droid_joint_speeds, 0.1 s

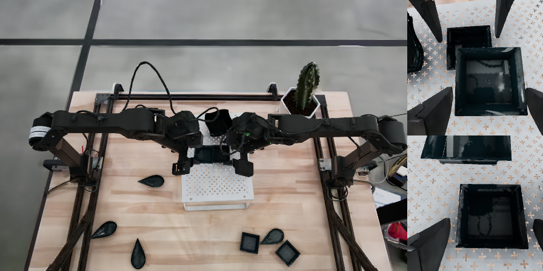R joints -8 88 67 -29 -6 -6, 40 -47 184, 0 65 -76, 100 1 0, 72. L joints 5 93 83 -48 2 7, 21 46 226, -1 -57 -82, -100 5 -3, 60. Camera -305 24 1040, 43 0 -90, 1 -100 0

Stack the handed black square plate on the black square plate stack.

[0.00, -0.06, 0.09, -0.14, 0.00, 0.00, 0.09, 0.05, 0.10, 0.14, -0.08, 0.05, -0.01, 0.39]
